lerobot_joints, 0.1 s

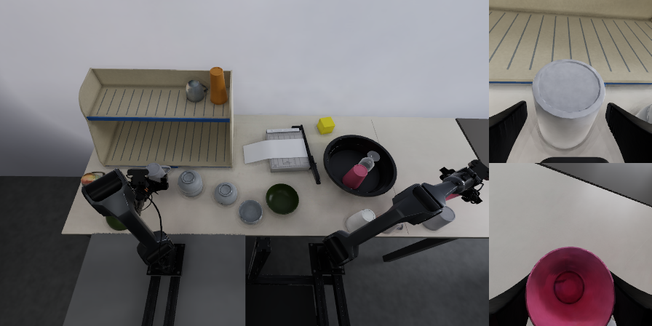R joints -63 132 -109 3 33 -6, 249 -843 133, 31 -56 -77, -88 -48 0, 74. L joints 41 107 -20 47 -52 -8, 326 397 64, 83 -6 -55, -6 -100 2, 93. Camera -181 33 1017, 52 -2 -86, -1 -100 2
{"right_j1.pos": -63.0, "right_j2.pos": 132.2, "right_j3.pos": -109.4, "right_j4.pos": 2.8, "right_j5.pos": 33.0, "right_j6.pos": -5.8, "right_grip.pos": 74, "left_j1.pos": 40.9, "left_j2.pos": 107.3, "left_j3.pos": -20.0, "left_j4.pos": 47.2, "left_j5.pos": -52.3, "left_j6.pos": -8.2, "left_grip.pos": 93}

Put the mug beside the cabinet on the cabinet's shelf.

{"right_j1.pos": -63.0, "right_j2.pos": 132.2, "right_j3.pos": -109.4, "right_j4.pos": 2.8, "right_j5.pos": 33.0, "right_j6.pos": -5.8, "right_grip.pos": 33, "left_j1.pos": 38.0, "left_j2.pos": 111.2, "left_j3.pos": -22.7, "left_j4.pos": 42.3, "left_j5.pos": -53.6, "left_j6.pos": -5.0, "left_grip.pos": 93}
